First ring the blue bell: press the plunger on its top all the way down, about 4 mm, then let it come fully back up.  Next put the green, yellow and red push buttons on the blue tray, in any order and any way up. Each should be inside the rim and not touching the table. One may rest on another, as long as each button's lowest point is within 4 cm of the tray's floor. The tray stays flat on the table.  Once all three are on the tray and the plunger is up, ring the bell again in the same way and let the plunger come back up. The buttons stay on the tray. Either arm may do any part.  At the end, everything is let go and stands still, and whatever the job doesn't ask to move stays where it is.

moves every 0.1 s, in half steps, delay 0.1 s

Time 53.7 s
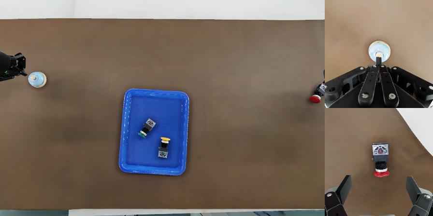C584 R665694284503600503573500431087e637593171 L372695299500600500572500569001e393597184

R511520509493500507500
R511522507495500505500
R505522505495500505500
R500522502493500507500
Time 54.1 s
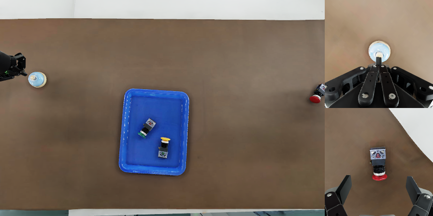C584 R668694285503600503572500431087e638594172 L372695299500600500572500569001e393597184

R496520502493500507500
R494520501493500507500
R494520501495500507500
R494520501495500505500
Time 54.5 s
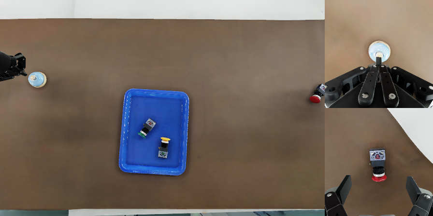C584 R668694285502600502572500430087e639594173 L372695299500600500572500569001e393597184

R496518500495500505500
R498514502
R500506502
hold
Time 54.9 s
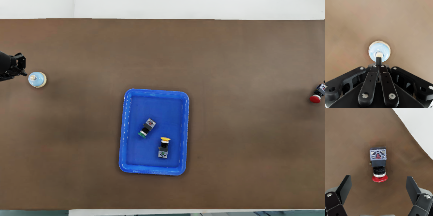C584 R667697285500600500572500431087e640596174 L372695299500600500572500569001e393597184

hold
R500494498
R498496498
R498496496
